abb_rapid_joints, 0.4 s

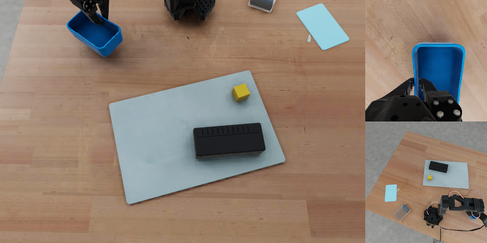R joints 71 -1 21 70 38, 68 -181 56, 1 -1 -100, 81 -59 2, 5. Camera 413 -6 469, -33 -1 -94, -2 100 -1
MoveAbsJ [70.6,-1.1,20.7,70.0,37.5], vmax, fine, tool0;
g_MoveTo 5.2;

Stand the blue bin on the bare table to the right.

MoveAbsJ [78.3,5.5,24.9,59.6,37.5], vmax, fine, tool0;
g_MoveTo 0.0;
